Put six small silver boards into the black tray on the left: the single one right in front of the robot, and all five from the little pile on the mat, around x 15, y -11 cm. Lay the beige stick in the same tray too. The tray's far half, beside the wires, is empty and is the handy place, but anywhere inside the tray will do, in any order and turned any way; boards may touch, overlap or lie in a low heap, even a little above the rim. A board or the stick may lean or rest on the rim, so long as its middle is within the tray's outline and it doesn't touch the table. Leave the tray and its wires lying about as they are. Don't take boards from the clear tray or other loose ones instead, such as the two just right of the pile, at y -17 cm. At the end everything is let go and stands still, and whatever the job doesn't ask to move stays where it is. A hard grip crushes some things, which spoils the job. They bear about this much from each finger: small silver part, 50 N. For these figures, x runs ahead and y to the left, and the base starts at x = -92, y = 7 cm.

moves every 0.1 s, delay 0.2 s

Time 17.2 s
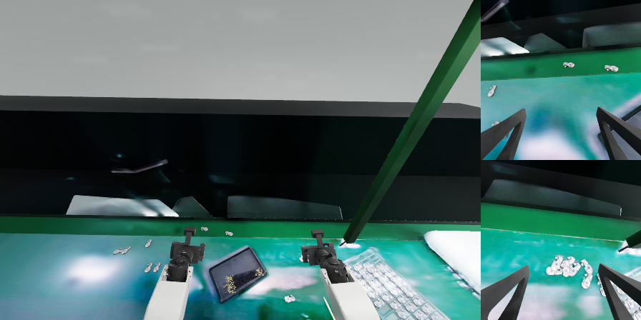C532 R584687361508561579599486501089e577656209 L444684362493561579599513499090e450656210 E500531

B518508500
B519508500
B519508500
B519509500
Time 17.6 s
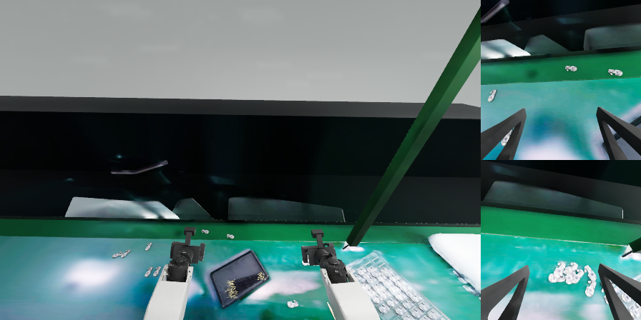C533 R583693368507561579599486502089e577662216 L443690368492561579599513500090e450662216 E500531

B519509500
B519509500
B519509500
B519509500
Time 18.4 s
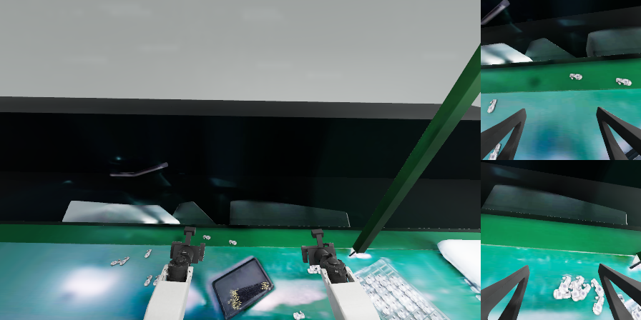C532 R586690365507561579599486502089e579659213 L445687365492561579599513500090e453659213 E500531

hold
hold
hold
E375654
E375654
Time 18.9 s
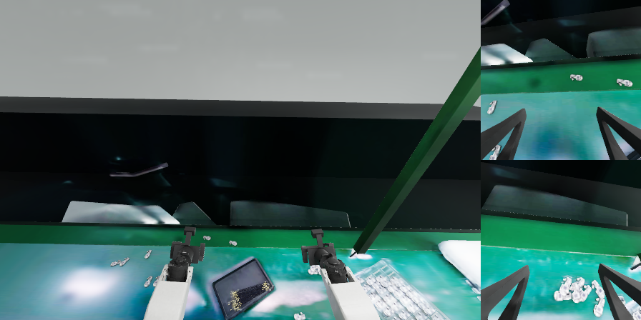C532 R586690365507561579599486502089e580659213 L446687365492561579599513500090e453659213 E497535

E410610
E473536
hold
hold
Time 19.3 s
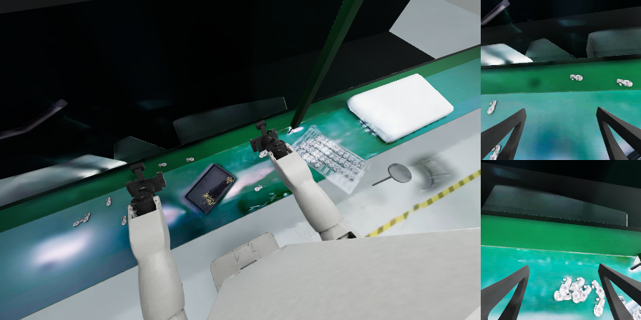C563 R528681379473561575589486543089e586651239 L400679320460561569590513541090e471651185 E475561

R500501492498496494500
R500504484496492488500
R500507473495485481500
R504510467493482477500
R506513462491477474500
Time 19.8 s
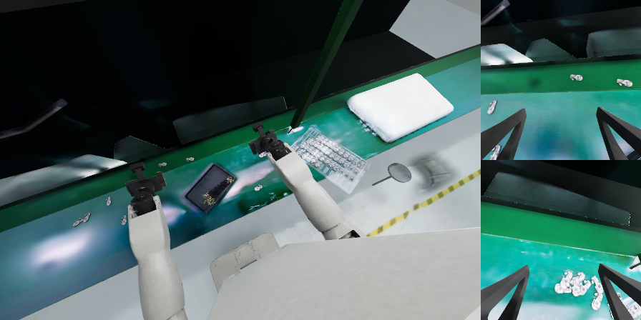C563 R526683374474566570583479551089e591650240 L400679320460561569590513541090e471651185 E475562

R508512461491475472500e510496496
R508513458490470471460e503498492
R503517448486467470460e509496499
R498523435482462469463e529487518
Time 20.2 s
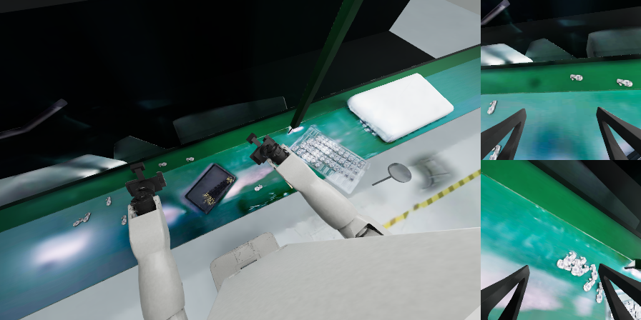C563 R528687364478578559560464571083e605647245 L400679320460561569590513541090e471651185 E475562

R505525434481459467483e543480534
R513523441482458469500e547475545
R516519449484457472500e541474548
R514518455484458476500e530477544
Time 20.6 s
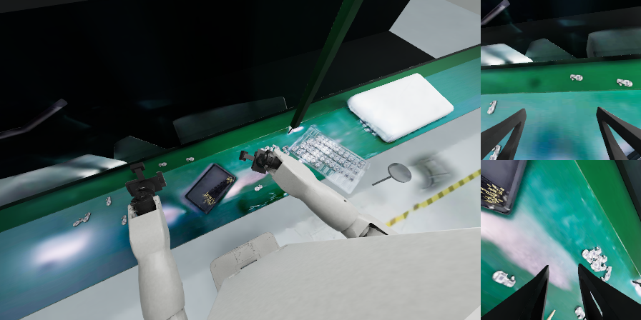C563 R524696342483593532514470594038e611644250 L400679320460561569590513541090e471651185 E475562

R512518459484461481500e518481537
R508516474488470489500
R502515482490476494500
R501513488494487497500
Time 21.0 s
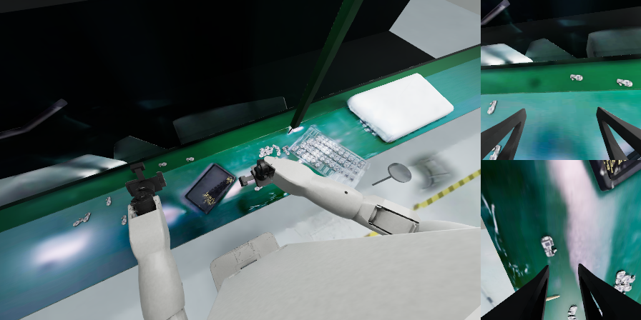C563 R527703325497600508461492592038e619638262 L400679320460561569590513541090e471651185 E475562

R501511493498496499500
R501505499
R501502498
hold
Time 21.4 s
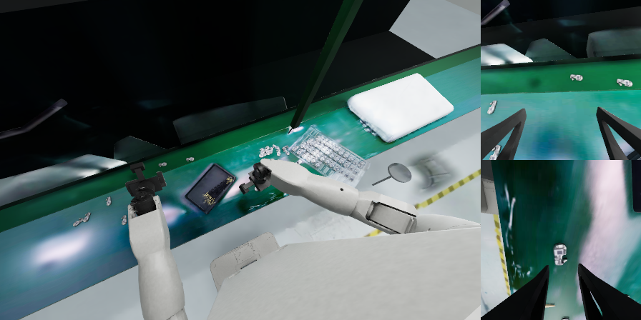C563 R527708321500600501446499584038e619637265 L400679320460561569590513541090e471651185 E475562

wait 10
R501507499500499500500
R501514498500497500500
R502518497500497500500
R501518495
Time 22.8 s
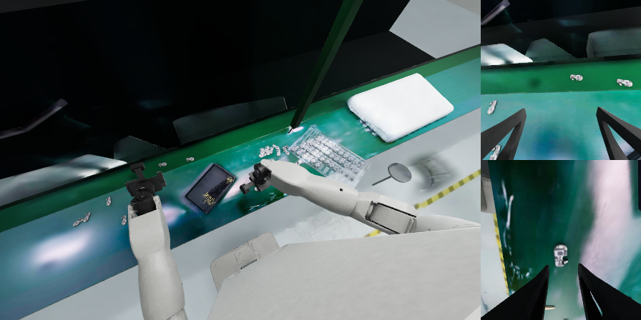C563 R527711322500600501445499583038e618638265 L400679320460561569590513541090e471651185 E475562

R501513496
R500508498
R500505499
R500505499
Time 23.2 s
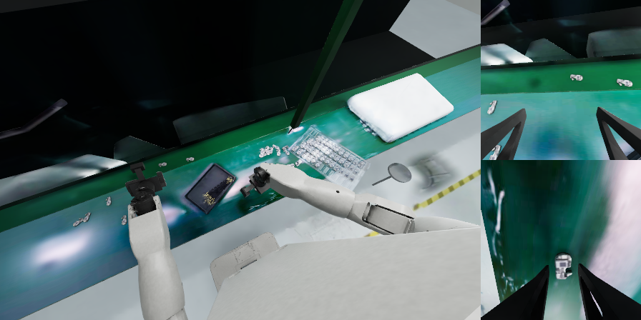C563 R528717321500600501443499582038e617638264 L400679320460561569590513541090e471651185 E475562

R499504498
R499504498
R499502498500499500495
R499501499500499500495
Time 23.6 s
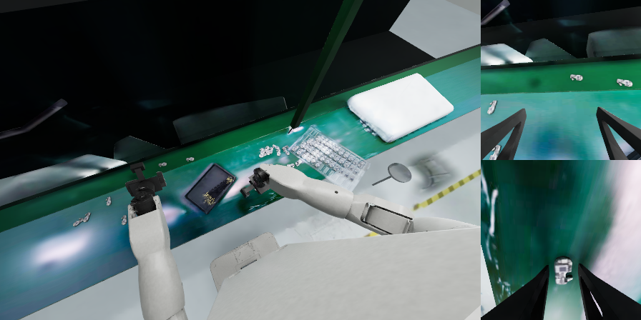C563 R528719321500600501444499583038e617639263 L400679320460561569590513541090e471651185 E475562

R499501499500499500490
R498501500500500500490
R498501500501500501490
R498502501502500501490
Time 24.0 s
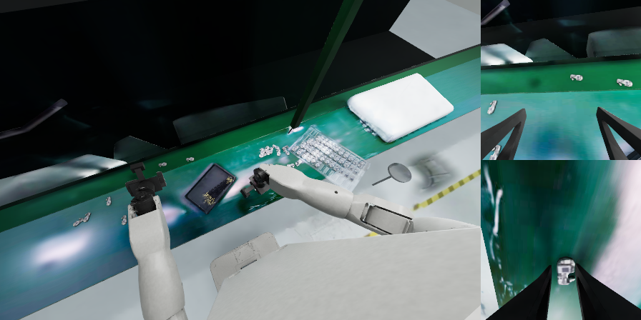C563 R529719320501600499443502582026e617639263 L400679320460561569590513541090e471651185 E475562

R498502501502500501491
R497501503502500501492
R497501503502500501495
R498501502502500501495
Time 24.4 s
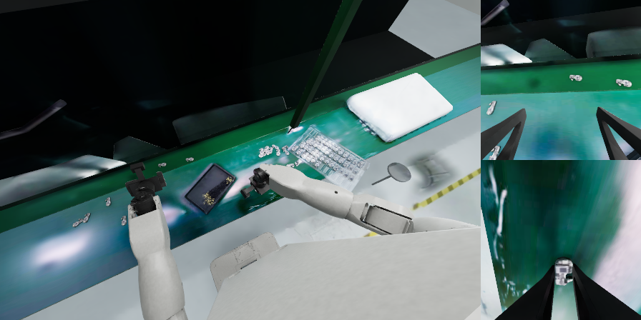C563 R528719319501600499443502582023e617639263 L400679320460561569590513541090e471651185 E475562

R498498502502500501505
R498494502
R498486503
R499479501
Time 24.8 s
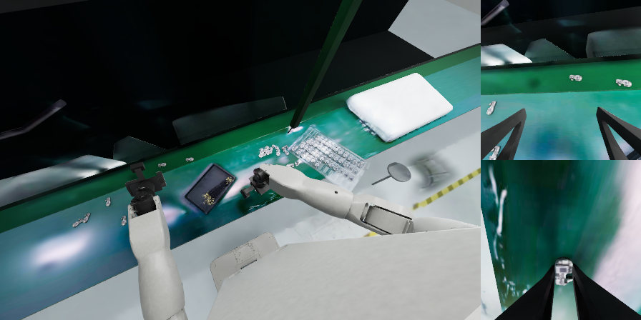C563 R528719320501600499443501582023e617639263 L400679320460561569590513541090e471651185 E475562

R500478501
R502480502
R502487502
R502494502
